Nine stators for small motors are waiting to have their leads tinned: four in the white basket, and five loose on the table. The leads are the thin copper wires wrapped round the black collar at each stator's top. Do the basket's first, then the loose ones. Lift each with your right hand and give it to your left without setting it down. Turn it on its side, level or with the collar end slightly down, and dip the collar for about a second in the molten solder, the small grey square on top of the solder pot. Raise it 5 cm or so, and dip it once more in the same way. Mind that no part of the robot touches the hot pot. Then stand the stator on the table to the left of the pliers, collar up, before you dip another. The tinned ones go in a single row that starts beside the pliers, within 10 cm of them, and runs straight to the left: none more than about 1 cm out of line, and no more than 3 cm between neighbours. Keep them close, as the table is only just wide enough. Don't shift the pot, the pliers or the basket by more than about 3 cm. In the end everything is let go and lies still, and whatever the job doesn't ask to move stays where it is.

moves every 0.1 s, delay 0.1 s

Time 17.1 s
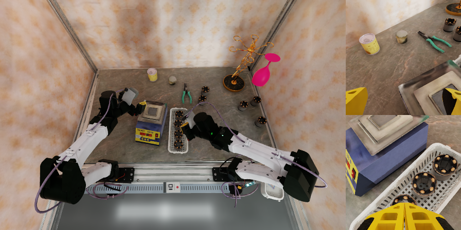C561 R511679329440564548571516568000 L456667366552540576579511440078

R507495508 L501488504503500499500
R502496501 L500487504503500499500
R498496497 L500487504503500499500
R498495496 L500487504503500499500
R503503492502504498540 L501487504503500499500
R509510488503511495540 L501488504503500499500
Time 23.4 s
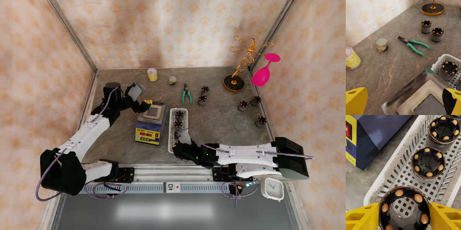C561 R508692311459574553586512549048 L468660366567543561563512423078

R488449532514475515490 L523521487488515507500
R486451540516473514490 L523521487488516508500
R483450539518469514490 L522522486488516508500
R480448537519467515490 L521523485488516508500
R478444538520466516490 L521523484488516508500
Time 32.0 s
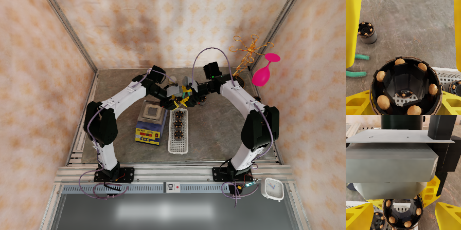C561 R512659363413549502502500600064 L507673362572570499502496400048

R543503512511512496500 L470496494509510518490
R536506513511510496500 L473494497510510515490
R530511510509514495500 L470496499511511517490
R526515507508518494500 L466497500513512519490
R519520500503522494500 L463495502515513521490
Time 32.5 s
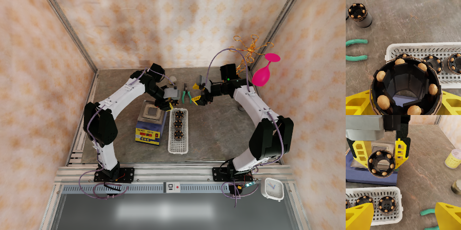C561 R527657365415548520516487598064 L499672361558581500491506401048

R514518499500526495500 L462495503515513523490
R507521496497527496500 L462494503515513524490
R502525494494528497500 L462493503516513524490
R499527491493528498500 L463494502516514524490
R501527492492529498500 L464494500516514525490
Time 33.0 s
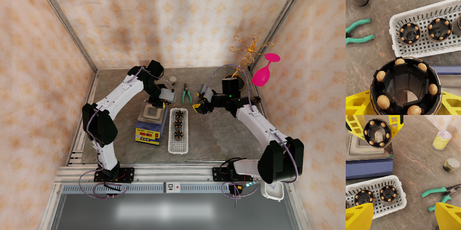C561 R529663358425553540540487591064 L489672364538592509474520406048

R502527492493530498500 L465489500517513525490
R503526492494530498500 L466486499517513525490
R503528491494530498500 L468484497518513525490
R504527491495531498500 L468485496517513525490
R504527490496531498500 L468489496516513526490
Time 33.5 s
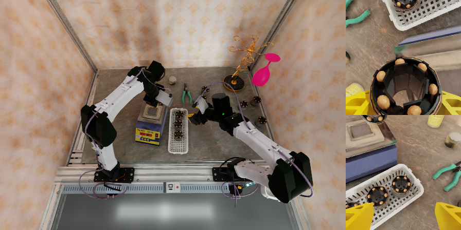C561 R525672348438559552561495579064 L481671366517596523454528416048

R504526489497530499500 L468492496516512527490
R504526488497530499500 L469492498517511527490
R504526488498530499500 L471490501519511527490
R501525486497527500500 L474487505520511525490
R500524486497524500500 L477486506519510523490
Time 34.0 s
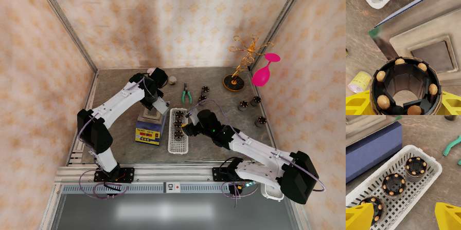C561 R520682337451565559577500564064 L475672363497594534435524428048

R502521492498521500500 L480486506517508519490
R504524494498519499500 L481486505515507518490
R506525495498517497500 L481487504514506516490
R505524494498515497500 L482487503513505516490
R505521496499514497500 L483487502513504514490
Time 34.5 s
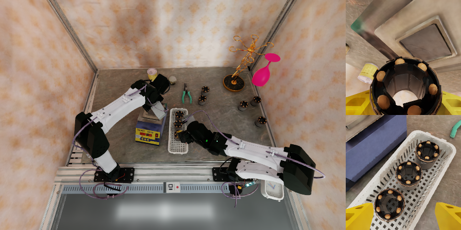C561 R515686330458567561585506553064 L472672363486588545423519439048

R508518500500512496500 L485486503511503512490
R508516501501510496500 L485487502510502510490
R508515501501508496500 L486487502508502509490
R506515499500507495500 L486489499507502509490
R505516499500506495500 L486490498507502509490
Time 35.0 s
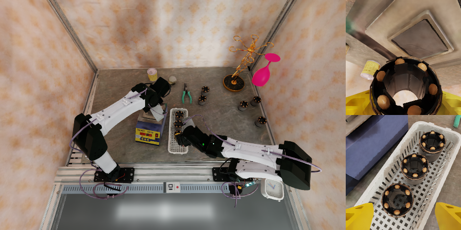C561 R513689327460568561588509547064 L471672363483585549419517443048

R505516499500506495500 L486491497507502509490
R506514500501506495500 L486490498507502509490
R507511502502506495500 L487488500507501508490
R508510504502506495500 L487487501507500507490
R509510505503505494500 L487487502507500507490
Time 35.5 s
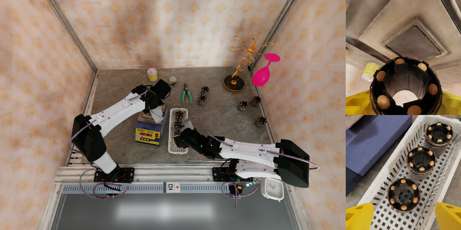C561 R512691325460570559588511546064 L470673362482585549417514446048

R509510506503505494500 L487487502507500507490
R509510506503505494500 L487487502507500506490
R509510506503505494500 L488488502507499506490
R508507505503504495500 L491491502505499505490
R507504504503503497500 L494496503503499504490
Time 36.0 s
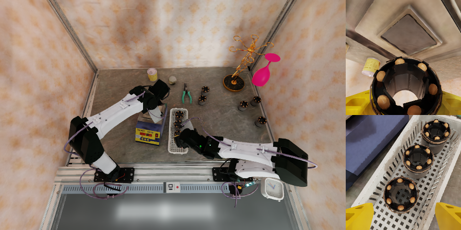C561 R512692326463570561589509545064 L468671362480582553416514447048

R505502502502502498500 L497500502501499503490
R504503501 L498501501
R502502500
R500502499 L500502500
L501502500
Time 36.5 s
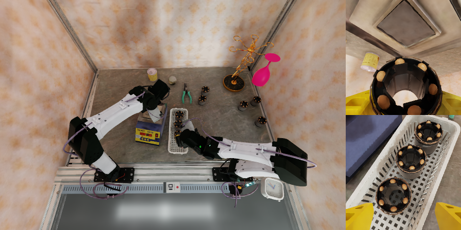C561 R514693327466570563590505543064 L467669362477580555416513447048

L501502500
L501502500
L501502500
L501502500
L501502500
L501502500
L504507498498499500490
L508512496498498501490
L508519497496497502490
L505523498495496502490
